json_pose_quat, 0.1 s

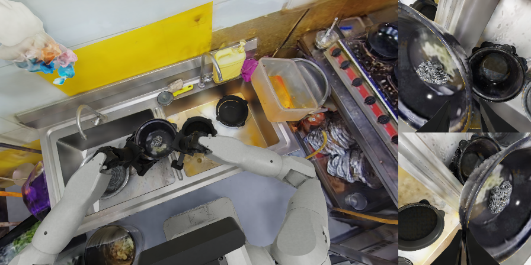R 468 -29 377, 31 38 -87, 56 67 49, 5. L 497 130 374, 18 -39 -90, -39 82 -43, 31. Camera 213 -40 1312, 28 -10 -95, -35 -94 0
{"right": {"position": [0.468, -0.029, 0.377], "rotation": [0.084, 0.330, 0.909, 0.242], "gripper": 0.005}, "left": {"position": [0.497, 0.130, 0.374], "rotation": [0.045, -0.213, 0.952, -0.214], "gripper": 0.031}}

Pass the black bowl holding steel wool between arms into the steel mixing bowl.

{"right": {"rotation": [0.082, 0.328, 0.909, 0.243], "gripper": 0.000}, "left": {"position": [0.495, 0.130, 0.366], "rotation": [0.042, -0.213, 0.952, -0.216], "gripper": 0.000}}
